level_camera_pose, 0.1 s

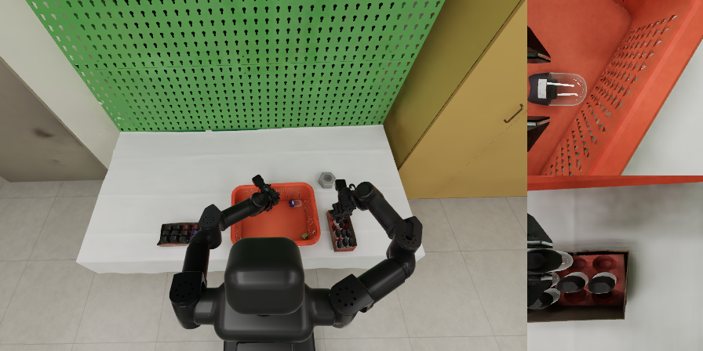R 337 1249 523, 3 100 2, 100 -3 2, 24. L -13 1335 644, -8 97 25, 83 -8 55, 52. Camera 1403, -2 85 53, 100 2 0
R584812381503600502600497502024 L497834411492597525583492555052

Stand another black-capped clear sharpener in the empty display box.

R584814381503600502600497503000 L497836411492596526584492554054
